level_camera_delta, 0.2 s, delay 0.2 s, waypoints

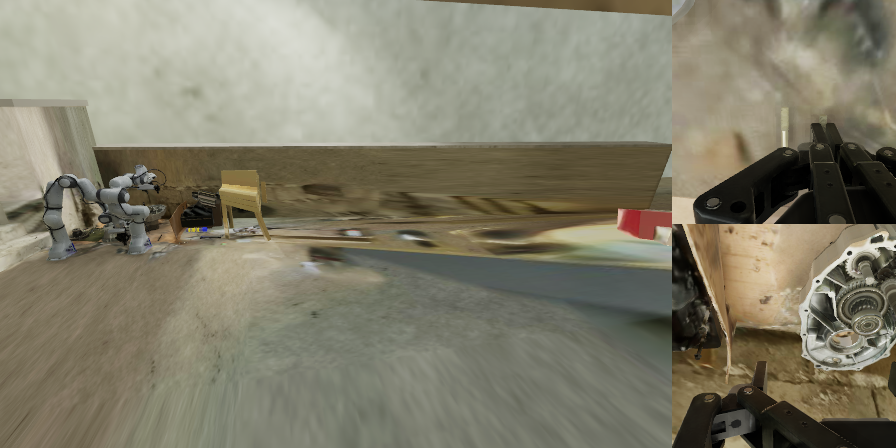R -1760 811 2895, -9 86 50, -98 1 -18, 88. L -1940 1211 2601, 5 100 1, -98 5 -19, 5. Camera 1229, 0 36 93, 100 0 0

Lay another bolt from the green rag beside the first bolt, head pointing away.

L500501500500500499514
